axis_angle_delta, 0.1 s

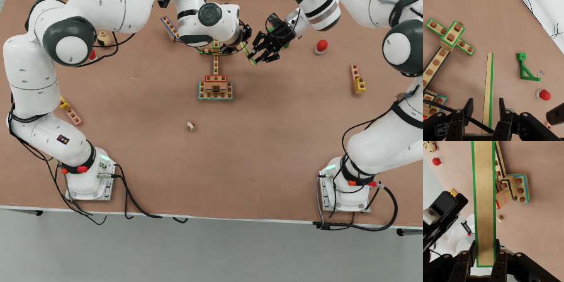R 395 -129 226, -44 74 -51, -28 -65 -71, 32. L 467 -83 219, 41 -34 -85, 44 -74 51, 45. Camera -307 -3 1138, 36 2 -93, 5 -100 -1

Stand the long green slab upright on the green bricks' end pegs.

right position: -0.4 -0.1 0.3; rotation: -0.16 -0.70 0.69 0.3; gripper: 0.0
left position: -0.1 0.0 0.1; rotation: -0.46 0.88 -0.11 0.2; gripper: 4.4
